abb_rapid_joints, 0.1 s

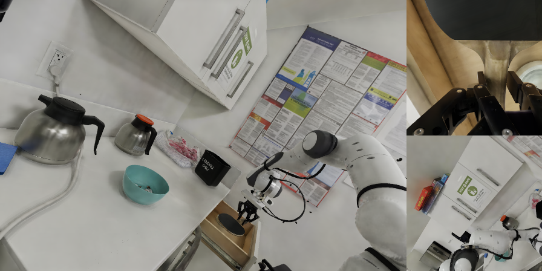R joints -28 54 -14 -95 18 145 31, 494 -427 -44, -4 1 -100, 99 12 -3, 32. Camera 48 656 384, 70 -70 -12, -55 -64 53
MoveAbsJ [-27.8,53.5,-13.6,-95.4,17.9,145.4,30.6], vmax, fine, tool0;
g_MoveTo 32.1;

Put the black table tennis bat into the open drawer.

MoveAbsJ [-29.3,61.5,-11.9,-88.3,19.0,148.0,30.3], vmax, fine, tool0;
g_MoveTo 0.0;
